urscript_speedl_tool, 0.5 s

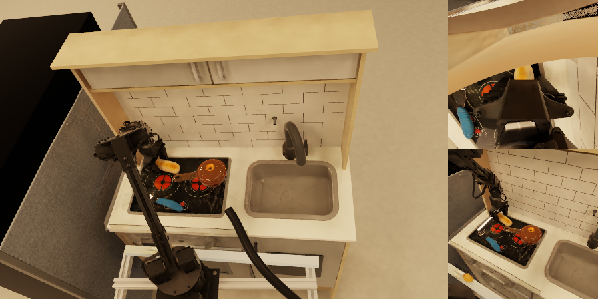R -347 834 598, 1 100 -1, 38 1 92, 43. Camera 856, -14 79 59, 98 18 0

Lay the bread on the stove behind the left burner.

speedl(in_tool([-0.005, -0.015, -0.106, 0.00, 0.00, 0.00]), a=5)
rq_move(29)
